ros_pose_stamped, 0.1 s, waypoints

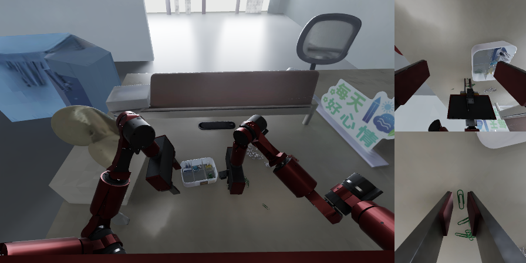R 487 -141 12, 0 1 -100, 100 -1 0, 20. L 448 72 127, 0 -34 -94, 100 1 0, 92. Base. Head 0 45. Camera 92 -5 717, 71 0 -71, -1 -100 -1
right_pose: {position: {x: 0.4871, y: -0.1406, z: 0.0121}, orientation: {x: -0.710, y: -0.704, z: -0.004, w: 0.002}}
right_gripper: {position: 0.0197}
left_pose: {position: {x: 0.4479, y: 0.0716, z: 0.1273}, orientation: {x: 0.694, y: 0.698, z: -0.123, w: 0.122}}
left_gripper: {position: 0.0920}
base: {forward: 0.0000, left: 0.0000, turn_left: 0.000}
head: {pan: 0.000, tilt: 0.779}

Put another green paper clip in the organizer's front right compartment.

right_pose: {position: {x: 0.4871, y: -0.1406, z: 0.0121}, orientation: {x: -0.710, y: -0.704, z: 0.000, w: 0.002}}
left_pose: {position: {x: 0.4481, y: 0.0718, z: 0.1271}, orientation: {x: 0.692, y: 0.701, z: -0.121, w: 0.123}}
left_gripper: {position: 0.0916}
head: {pan: 0.000, tilt: 0.777}
